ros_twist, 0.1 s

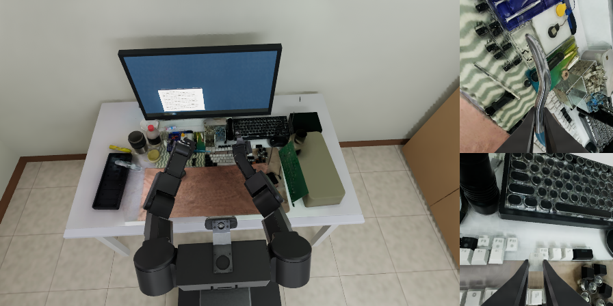R 698 -124 44, 69 -17 -70, 2 -97 25, 16. L 658 166 97, 54 -14 -83, 71 -45 53, 10. Camera -165 -21 1294, 55 -2 -84, -5 -100 -1

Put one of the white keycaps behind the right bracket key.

right_twist: {linear: {x: 0.007, y: -0.007, z: 0.009}, angular: {x: -0.02, y: -0.05, z: 0.03}}
right_gripper: {position: 0.011}
left_twist: {linear: {x: 0.000, y: 0.000, z: 0.000}, angular: {x: 0.00, y: 0.00, z: 0.00}}
left_gripper: {position: 0.000}
